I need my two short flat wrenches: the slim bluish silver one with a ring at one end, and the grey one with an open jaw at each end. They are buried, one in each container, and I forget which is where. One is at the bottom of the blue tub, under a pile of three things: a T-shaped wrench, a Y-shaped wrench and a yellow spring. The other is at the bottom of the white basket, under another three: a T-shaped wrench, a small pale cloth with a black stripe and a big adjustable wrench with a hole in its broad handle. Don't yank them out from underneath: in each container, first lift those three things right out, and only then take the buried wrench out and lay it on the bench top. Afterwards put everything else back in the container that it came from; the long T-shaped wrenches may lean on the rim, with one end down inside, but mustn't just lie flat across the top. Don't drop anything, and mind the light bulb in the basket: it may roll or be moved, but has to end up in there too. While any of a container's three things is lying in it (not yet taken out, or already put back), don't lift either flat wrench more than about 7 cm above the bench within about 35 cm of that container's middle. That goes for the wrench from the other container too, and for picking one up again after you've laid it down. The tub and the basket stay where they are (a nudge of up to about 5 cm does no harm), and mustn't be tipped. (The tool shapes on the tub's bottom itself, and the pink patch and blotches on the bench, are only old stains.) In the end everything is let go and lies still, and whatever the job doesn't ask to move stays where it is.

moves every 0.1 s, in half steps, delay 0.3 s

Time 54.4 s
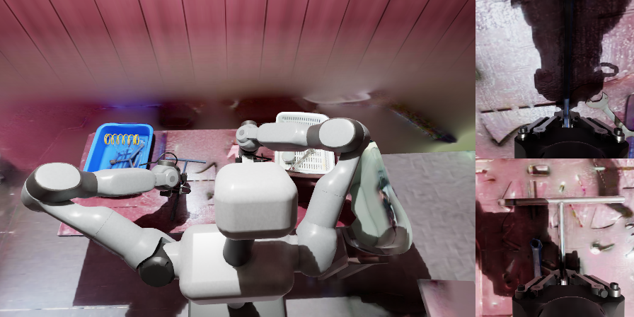C560 R511793405499600508400499496010e578663363 L440792397505591542401499513009e382666325

R502452500 L498452500
R497408506 L493408507
R495378508 L485382510
R520368524510502501491 L447380523502496498491
R544374537514504501491 L414392529498494500491
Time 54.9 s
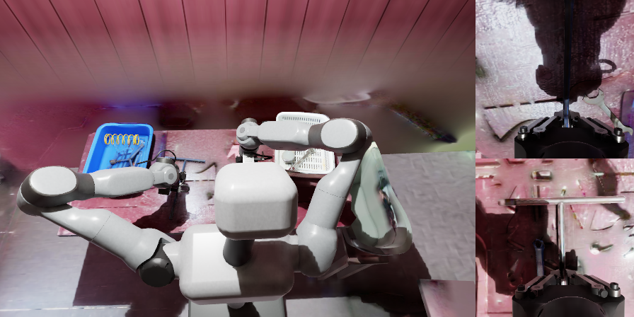C560 R512788404500600506400500495010e579661361 L439787396505592540401500513009e381664320

R585412551516506502491e586498445 L382422536496492500491
R612446560520508502491e604522451 L369446540494492499491
R627470558520510502491 L359468539492490499491e522468478
R625472553520510502491 L359472539494490499491e574412506
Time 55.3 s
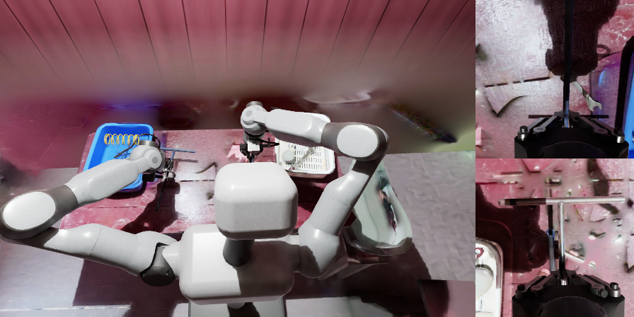C560 R518766408500599511400501496010e587654350 L427767398504593536401500512009e379660303

R625472557520508502491 L348474534491490505491
R625472555520508504491 L346478534491488505491
R625472555520510504491 L356482533492490503491e558460562
R627470558520510504491 L364484530492492503491e549476572
